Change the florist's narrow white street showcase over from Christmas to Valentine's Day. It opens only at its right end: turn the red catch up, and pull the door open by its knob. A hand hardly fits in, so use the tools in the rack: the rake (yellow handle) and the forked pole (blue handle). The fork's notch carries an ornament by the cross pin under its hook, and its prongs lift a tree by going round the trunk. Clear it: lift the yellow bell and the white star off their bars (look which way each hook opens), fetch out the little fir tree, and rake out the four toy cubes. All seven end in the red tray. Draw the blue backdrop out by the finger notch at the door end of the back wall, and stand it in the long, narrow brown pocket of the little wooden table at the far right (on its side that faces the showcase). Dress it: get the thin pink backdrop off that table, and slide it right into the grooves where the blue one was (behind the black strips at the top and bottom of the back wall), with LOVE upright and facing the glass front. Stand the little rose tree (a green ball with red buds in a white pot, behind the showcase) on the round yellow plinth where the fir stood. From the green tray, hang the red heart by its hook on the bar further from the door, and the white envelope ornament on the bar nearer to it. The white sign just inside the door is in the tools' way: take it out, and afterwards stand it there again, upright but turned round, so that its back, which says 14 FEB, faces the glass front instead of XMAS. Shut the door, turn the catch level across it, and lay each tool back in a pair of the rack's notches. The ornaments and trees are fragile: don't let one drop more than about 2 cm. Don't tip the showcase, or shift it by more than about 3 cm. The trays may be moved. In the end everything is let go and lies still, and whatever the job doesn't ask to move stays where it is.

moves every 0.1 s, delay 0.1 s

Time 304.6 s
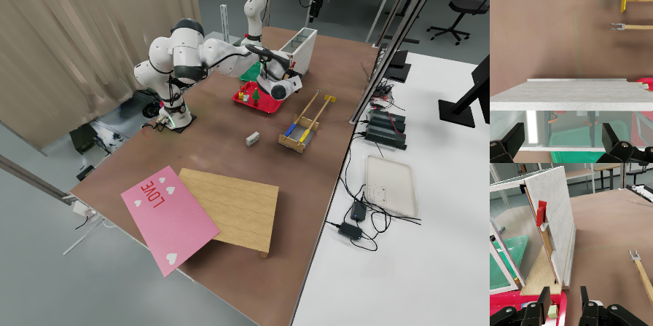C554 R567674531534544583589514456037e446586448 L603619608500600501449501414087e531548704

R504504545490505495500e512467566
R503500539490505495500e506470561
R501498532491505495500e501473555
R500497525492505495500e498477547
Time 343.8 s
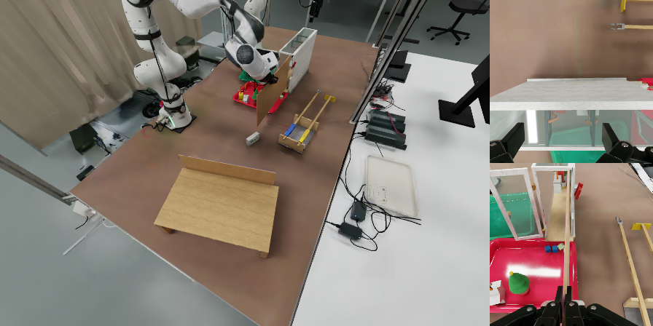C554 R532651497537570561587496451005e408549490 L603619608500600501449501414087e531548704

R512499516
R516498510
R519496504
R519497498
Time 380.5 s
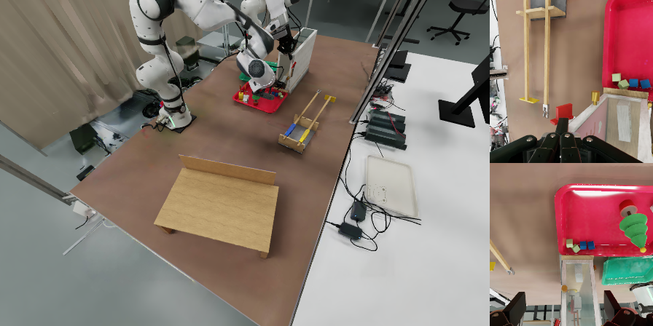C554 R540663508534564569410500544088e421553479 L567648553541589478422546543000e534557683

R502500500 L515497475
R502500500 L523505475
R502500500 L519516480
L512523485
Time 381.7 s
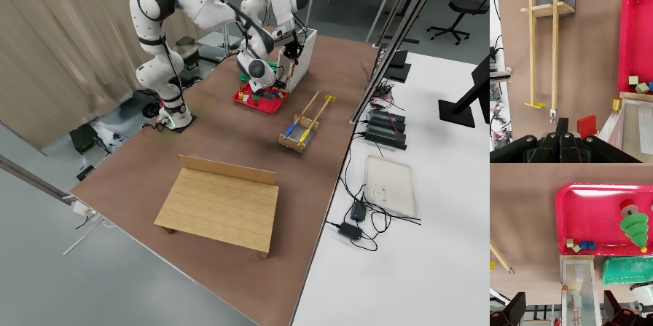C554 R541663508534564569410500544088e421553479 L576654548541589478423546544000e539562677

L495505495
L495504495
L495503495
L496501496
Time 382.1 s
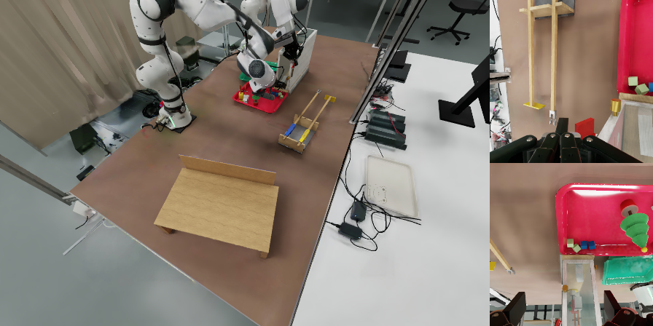C554 R541664508534564569410500544088e422553479 L576655547541588478423547544000e539562676

L497501498
L498501499
hold
hold
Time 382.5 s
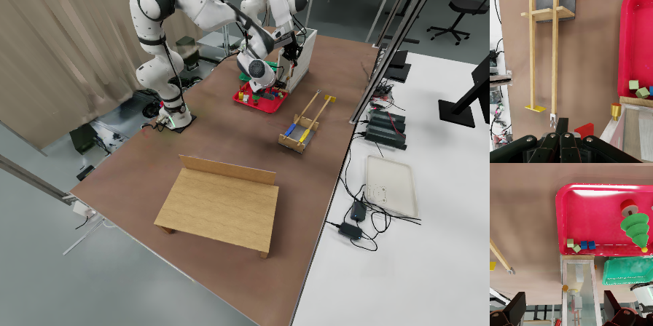C554 R541664508534564569410500544088e422553479 L575655546541588477424547544000e538562676

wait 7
L495502505
L491502508
L487503511
L484504514
L481505516
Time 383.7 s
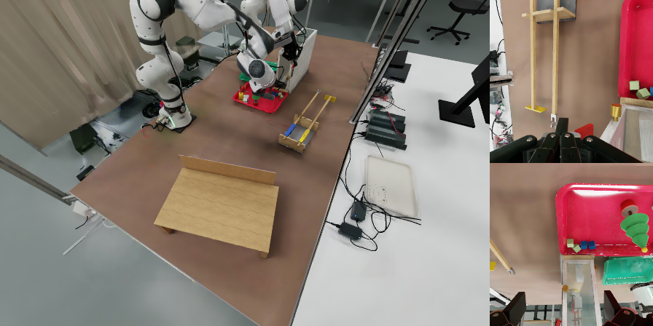C554 R541664508534564569410500544088e422553479 L575655546542588476424548544000e538562676

L479507517
L480510517
L485506514
L490504512
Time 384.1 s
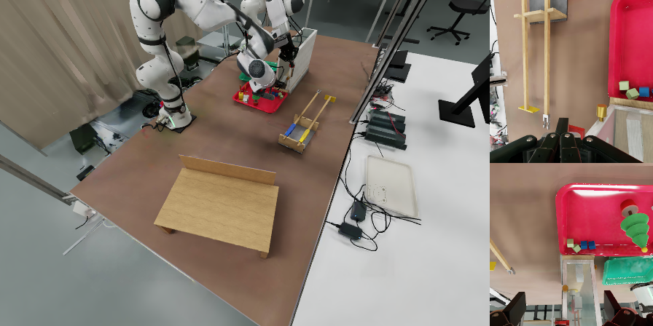C554 R541664508534564569410500544088e422553479 L570658548541588476424548544000e537561677

L491506511
L492506510
L493506510
L494506509
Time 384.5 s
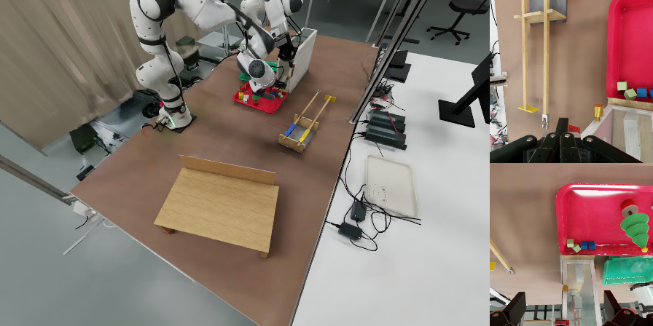C554 R541664508534564569410500544088e422553479 L569658549542588475424548544000e536560678

L494507509
L494497508
L493488506
L492476504501500501514
L493465501501500501507
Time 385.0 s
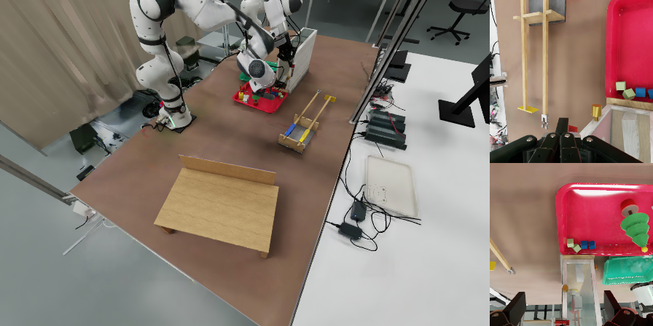C554 R541664508534564569410500544088e422553479 L568658549541588475424548544001e535560679

L493450499502499500540
L493440496502500500536
L493441494502500500540
L493448494502501501540
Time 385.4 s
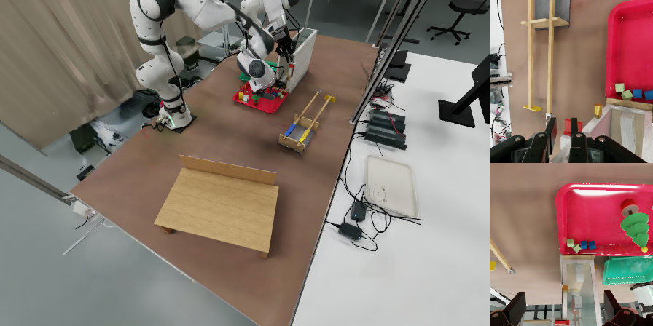C554 R541664508534564569410500544088e422553479 L565646548542587475424549542030e533558681

L494460495503501501540
L496469496503501501540
L497476497503501501538
L497480498503501502528
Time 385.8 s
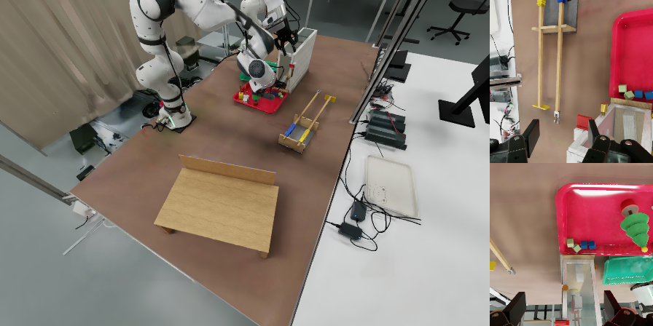C554 R541664508534564569410500544087e422553479 L563638547543587475424550542068e532557681

L498484499503501502519
L499486499503502502509
L499488500503502502500
L499488500503502502500
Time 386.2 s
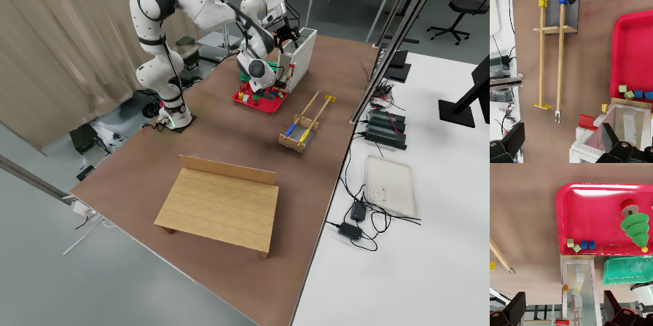C554 R541664508534564569410500544087e422553479 L563637546543587475424549542087e531557681

L499488500502501502500
L499488500502501502500
L500489499
L500493500
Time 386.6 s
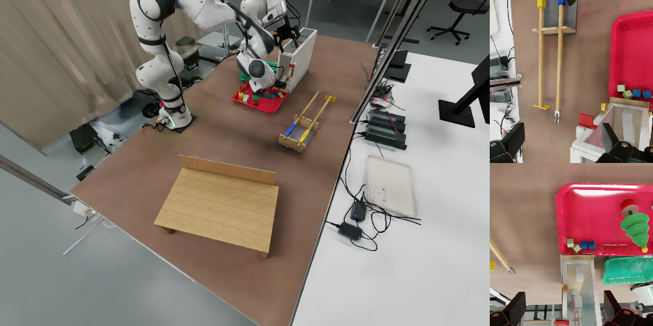C554 R541664508534564569410500544087e422553479 L563635546541588476424548543087e531557681

L500497500
hold
L501502500
L501502500
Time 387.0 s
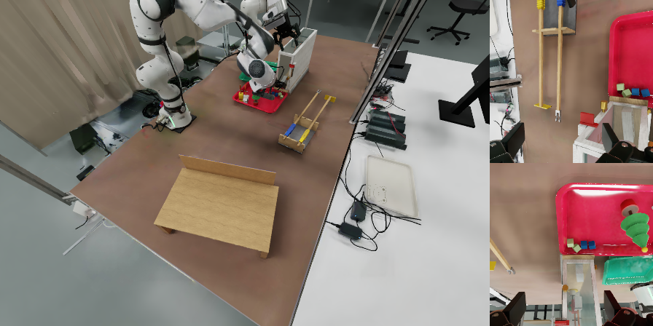C554 R541663508534564569410500544087e422553479 L563633546541588476424547544087e531557681

L501502500
hold
L500502500
L500502500
L499502500
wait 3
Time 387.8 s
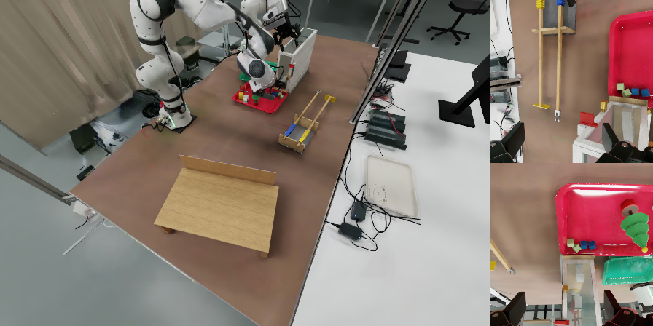C554 R541663508534564569410500544087e422553479 L563634546541588476424547544087e532557681

hold
hold
hold
hold
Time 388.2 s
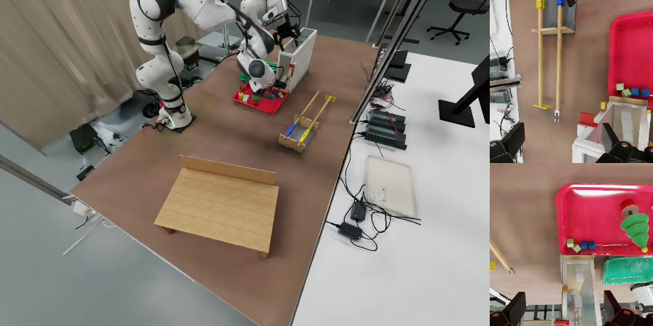C554 R541664508534564569410500544087e422553479 L563634546541588476424547544087e532557681

hold
hold
hold
hold
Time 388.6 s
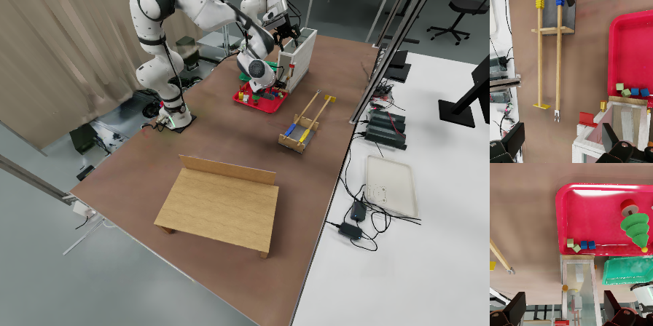C554 R541664508534564569410500544087e422553479 L563634546541588477424547544087e532557681

hold
hold
hold
hold
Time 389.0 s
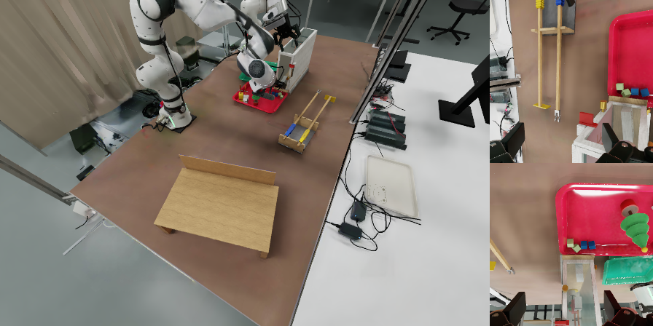C554 R541664508534564569410500544087e422553479 L563634546541588477424547544087e532557681

done
